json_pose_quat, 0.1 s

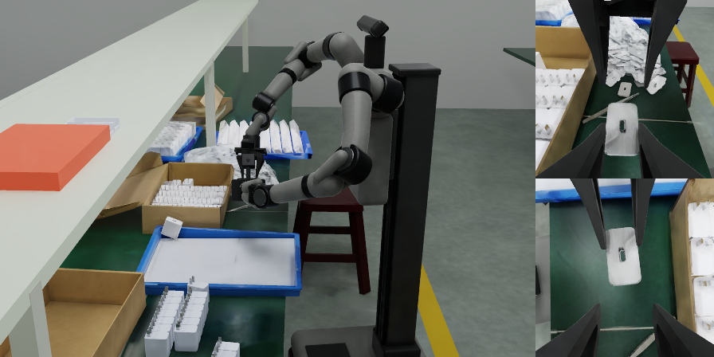R 350 -101 145, 9 49 -86, 98 -18 0, 40. L 357 -34 135, -8 -97 -25, -100 8 0, 25. Camera 483 1800 835, -9 -93 -34, -99 10 0
{"right": {"position": [0.350, -0.101, 0.145], "rotation": [0.165, -0.743, -0.617, -0.201], "gripper": 0.040}, "left": {"position": [0.357, -0.034, 0.135], "rotation": [0.451, 0.536, -0.581, 0.415], "gripper": 0.025}}

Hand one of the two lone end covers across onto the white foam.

{"right": {"position": [0.354, -0.132, 0.137], "rotation": [0.144, -0.802, -0.532, -0.229], "gripper": 0.029}, "left": {"position": [0.362, 0.007, 0.129], "rotation": [0.443, 0.544, -0.584, 0.409], "gripper": 0.000}}
